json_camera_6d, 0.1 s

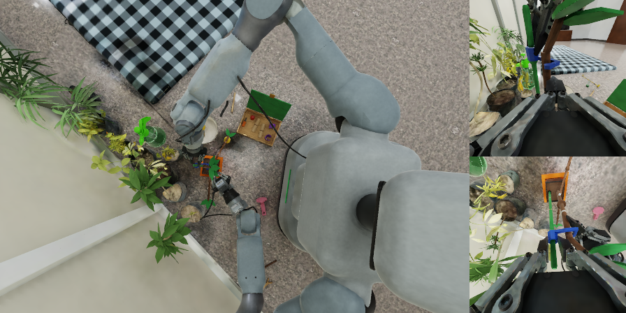R -156 33 894, -7 53 85, 99 13 0, 20. L -115 33 946, -59 -78 22, 80 -60 2, 0. Camera 1251, -1 -6 -100
{"right": {"position": [-0.156, 0.033, 0.894], "rotation": [0.109, -0.839, 0.532, 0.992, 0.127, -0.002], "gripper": 0.020}, "left": {"position": [-0.115, 0.033, 0.946], "rotation": [-0.115, -0.191, -0.975, 0.802, -0.597, 0.023], "gripper": 0.000}}

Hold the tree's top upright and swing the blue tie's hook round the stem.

{"right": {"position": [-0.153, 0.035, 0.896], "rotation": [0.157, -0.833, 0.531, 0.984, 0.177, -0.013], "gripper": 0.013}, "left": {"position": [-0.116, 0.034, 0.946], "rotation": [-0.114, -0.191, -0.975, 0.802, -0.597, 0.023], "gripper": 0.000}}
